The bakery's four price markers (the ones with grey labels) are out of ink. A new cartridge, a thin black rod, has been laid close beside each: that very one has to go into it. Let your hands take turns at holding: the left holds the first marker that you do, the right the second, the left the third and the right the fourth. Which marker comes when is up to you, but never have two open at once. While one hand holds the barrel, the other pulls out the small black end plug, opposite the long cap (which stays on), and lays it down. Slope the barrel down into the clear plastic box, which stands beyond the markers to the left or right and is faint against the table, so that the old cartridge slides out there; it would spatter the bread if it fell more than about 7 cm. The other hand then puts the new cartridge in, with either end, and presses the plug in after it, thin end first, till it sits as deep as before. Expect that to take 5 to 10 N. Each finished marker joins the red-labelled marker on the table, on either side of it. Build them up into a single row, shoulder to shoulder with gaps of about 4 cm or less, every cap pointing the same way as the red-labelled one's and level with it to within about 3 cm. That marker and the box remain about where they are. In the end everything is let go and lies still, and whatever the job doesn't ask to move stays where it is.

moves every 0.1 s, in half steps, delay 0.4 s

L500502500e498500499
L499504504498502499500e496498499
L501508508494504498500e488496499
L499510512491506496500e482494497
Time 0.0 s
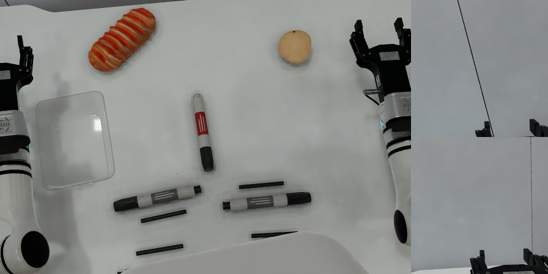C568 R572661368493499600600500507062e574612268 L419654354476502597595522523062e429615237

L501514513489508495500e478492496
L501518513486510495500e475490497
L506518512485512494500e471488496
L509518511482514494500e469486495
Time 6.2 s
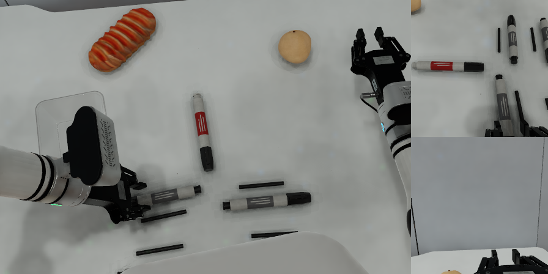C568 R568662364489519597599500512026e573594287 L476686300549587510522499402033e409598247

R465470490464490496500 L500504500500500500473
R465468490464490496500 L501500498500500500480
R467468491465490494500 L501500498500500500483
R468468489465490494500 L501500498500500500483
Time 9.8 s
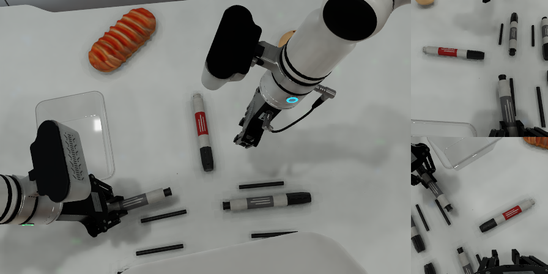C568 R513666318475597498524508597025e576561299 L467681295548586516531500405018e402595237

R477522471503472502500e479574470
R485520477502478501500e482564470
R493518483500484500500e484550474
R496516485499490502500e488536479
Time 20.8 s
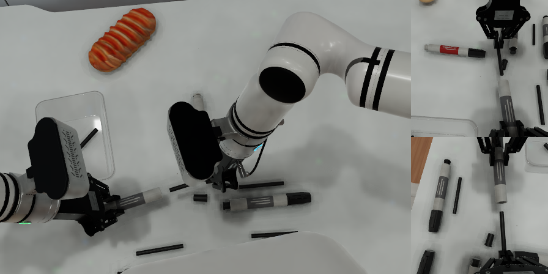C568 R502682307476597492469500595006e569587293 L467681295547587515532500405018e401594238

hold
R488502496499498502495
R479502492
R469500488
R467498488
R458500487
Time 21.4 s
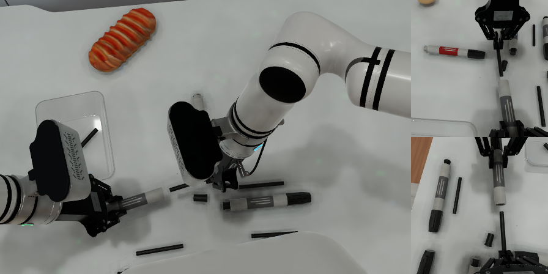C568 R502682307475597492469500595006e569587293 L467681295547587516532500405018e402595237

R449500485
R442498481
R442498481
R465498487502496501514
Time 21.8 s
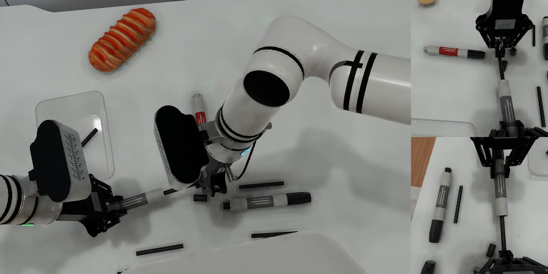C568 R497682305475597491469501595006e565587292 L467681295547587516532500405018e402595237

R485500494502496501509
R497500500500498500506
hold
hold
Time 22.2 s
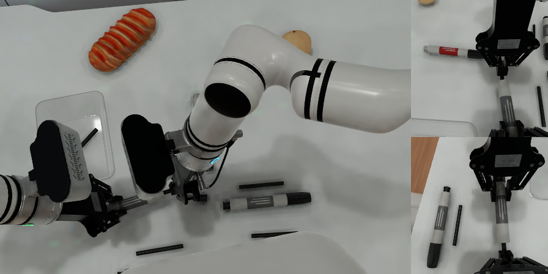C568 R488682302475596491469500595007e557587291 L467681295547587516532500405018e402595237

hold
R527496507502502501507
R549494513500506500507
R549498518501506498505
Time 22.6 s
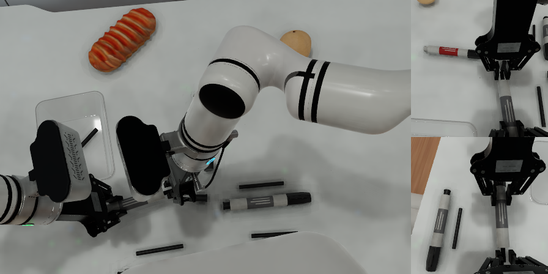C568 R487682302475596491468500595015e556587291 L467681295547587516532500405018e402595237

R541502512501510498500
R538506505500516500500
R540508509501516498500
R531506508501512498500
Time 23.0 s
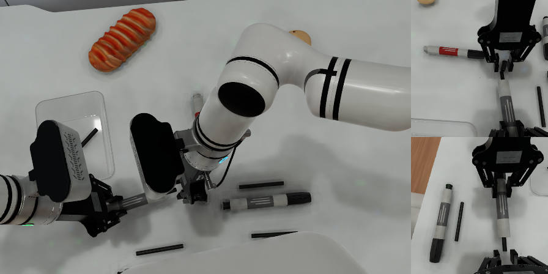C568 R492681303474596492470500595021e561587292 L467681295547587516532500405018e402595237

R518502506500506500500
R516502504500506500500
R518504503500508500500
R518504503501506498500
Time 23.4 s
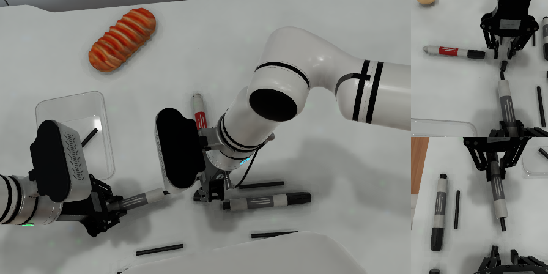C568 R499682304474596494479500598021e568588292 L467681295547587516532500405018e402595237

R518504503501506498500
R518504503500508500500
R518504503500506500500
R510502503
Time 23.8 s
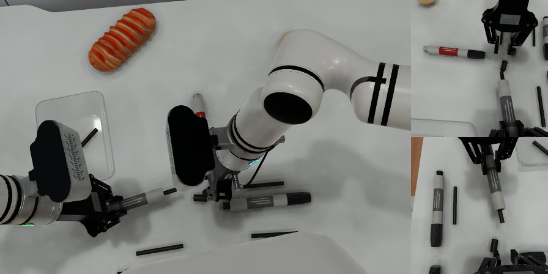C568 R502682304474596496484500599021e572588292 L467681295547587516532500405018e402595237

R503502502
hold
hold
R503502502
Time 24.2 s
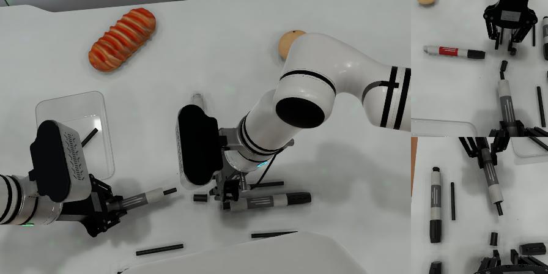C568 R504683304474596497488500599021e575588291 L467681295547587516532500405018e402595237

hold
R495512494500512500500
R486524485500522500500
R482534477500518500500
R482538480500512500500
R489530487500506500500
R493522493
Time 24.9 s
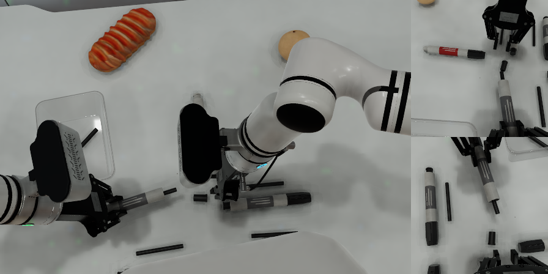C568 R504685304474597499495500600021e574589291 L467681295547587516532500405018e402595237

R497512498499500502492
R498508499499500502491
R498502499498502499481
R498500499498500499486
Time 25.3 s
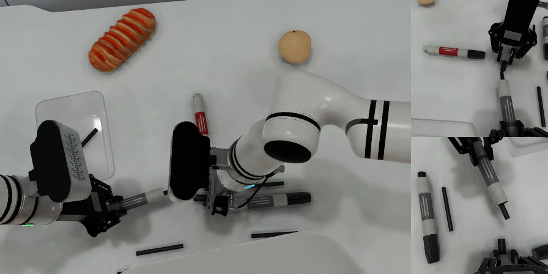C568 R502691301474597501503499600021e572594288 L467681295547587516532500405018e402595237

R498500499500500500489
R500500497500500500489
R500500497500500500489
R499478502500498500490
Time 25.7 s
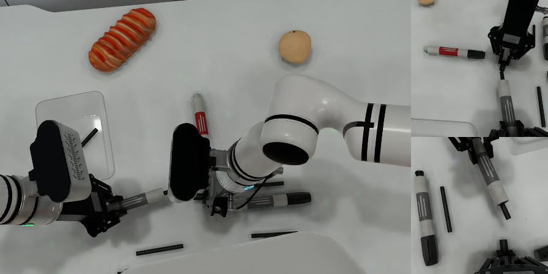C568 R502692302474597501503500600012e572595288 L467681295547587516532500405018e402595237

R499460504499496502490
R497458510500496503490
R501472508
R491480509502484501490
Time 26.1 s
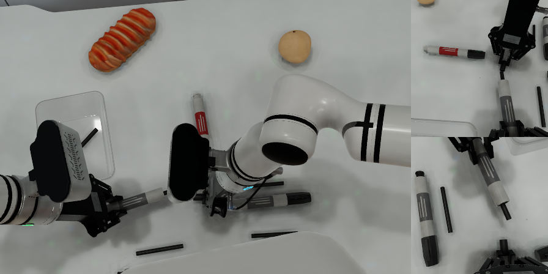C568 R502692301474597501503500600012e572594288 L467681295547587516532500405018e402595237

R486484509500474503490
R490490510499484502490
R491494509499486502490
R490494507500482503490
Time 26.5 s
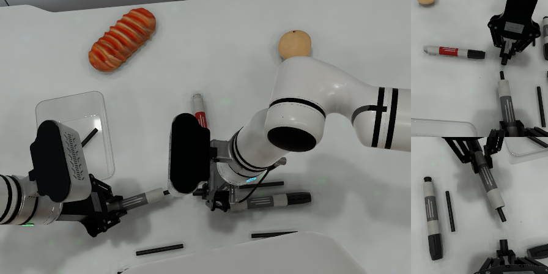C568 R501685302473596499498500600012e573591290 L467681295547587516532500405018e402595237

R487492508500482503490
R485492507498480503490
R485494507498480503490
R492496504499490502490
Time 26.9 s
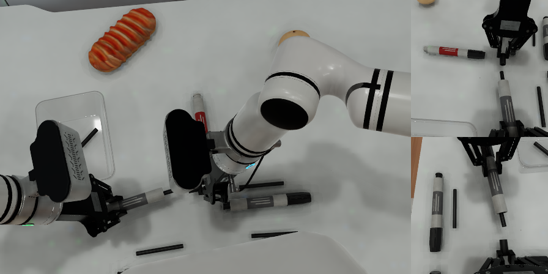C568 R499684303472596495482500598012e570589291 L467681295547587516532500405018e402595237

R496498499
hold
hold
hold
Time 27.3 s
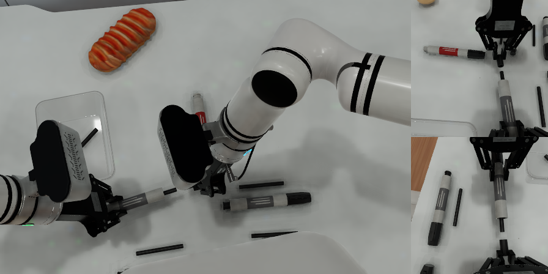C568 R497683305471595491469500595012e567588292 L467681295547587516532500405018e402595237

hold
R485500497500502500490
R471502492500504500490
R467500488
R468500489
R473500493
R477500494
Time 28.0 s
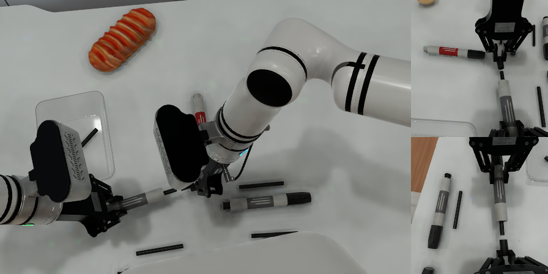C568 R495683304471595490470501595012e566588292 L467681295547587516532500405018e402595237

R477500494
R479500495
R480498493
R480498493
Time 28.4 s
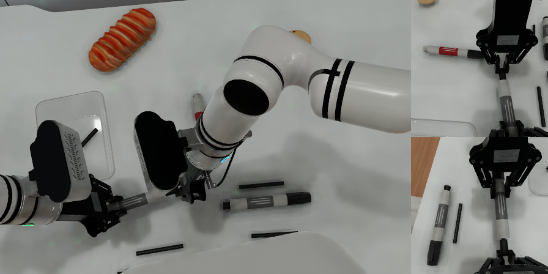C568 R490683302471595490470501595012e561588291 L467681295547587516532500405018e402595237

R480498493
R480498493
R476496492 L504498501
R479496492 L506498502
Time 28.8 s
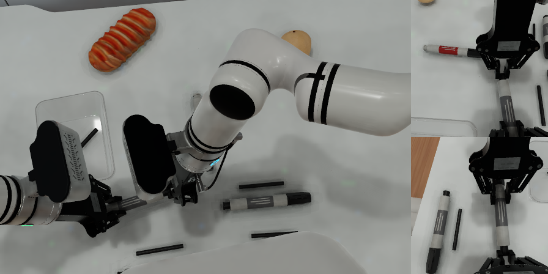C568 R487683301472596491470500595012e558588291 L467682295547587516532500405018e402595237

R480494493 L507498500
R482494494e495492504 L509496501
R482494494 L509496501
R484492496 L510494503
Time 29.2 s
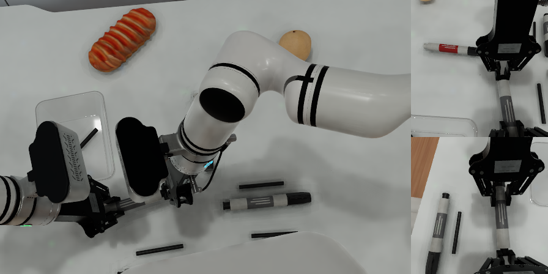C568 R486683301473596491470500595012e555588291 L466682295546587516532500405018e402595237

R484492496 L509494504
R484494496 L509496501
R484494496 L509496501
R482494494 L509496501
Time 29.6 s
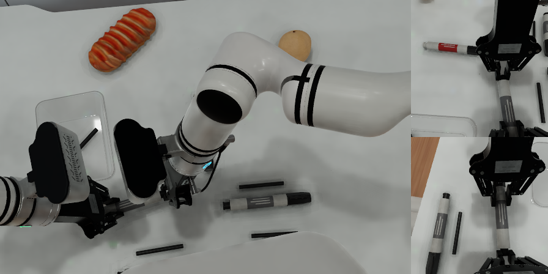C568 R485683301474596491470501595012e555587291 L466682294546588516532500405018e402595237

R494494498 L509496501
R508494503 L509496501
R508494503499500504509 L509496501
R503498502 L504498501
R499498502500500500514
hold
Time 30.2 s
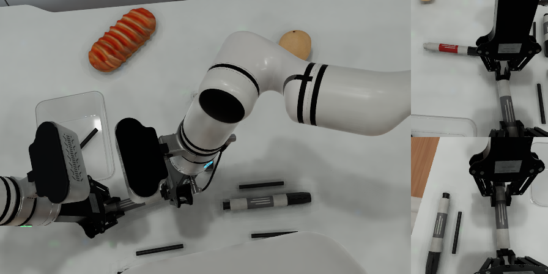C568 R486683301473596491469500595012e555587291 L466682295546587516532500405018e402595237

hold
R501500498500500500492 L497502500
R501500498500500500491 L497502500
R500500500500500500494
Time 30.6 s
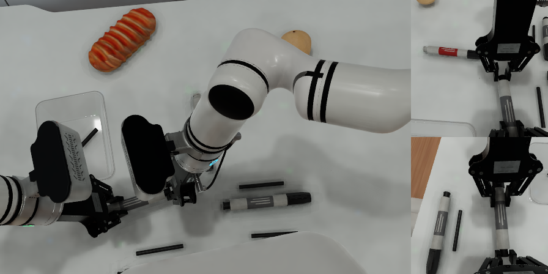C568 R487682302472595491469500595020e557587292 L468681295547587516532500405018e402595237

hold
hold
hold
R502500501500500500509
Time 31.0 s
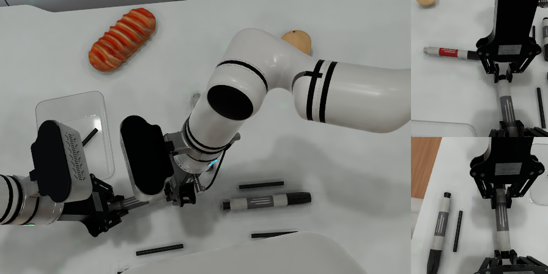C568 R486682301472595491469500595018e557587292 L468681295547587516532500405018e402595237

R500500500500500500509
R500500500500500500506
hold
hold
hold
